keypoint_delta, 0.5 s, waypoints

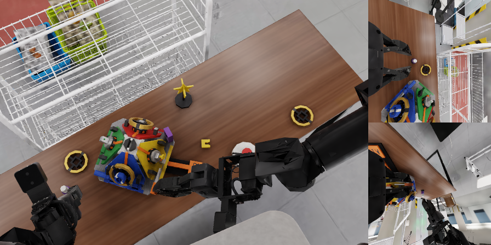R -64 943 180, -83 55 -3, -55 -82 17, 10. L -303 950 169, -24 87 44, 88 0 48, 38. Camera 1089, 0 93 36, 100 0 0

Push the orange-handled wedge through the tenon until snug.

R499515511495493500506509497 L500500500504500502496500498
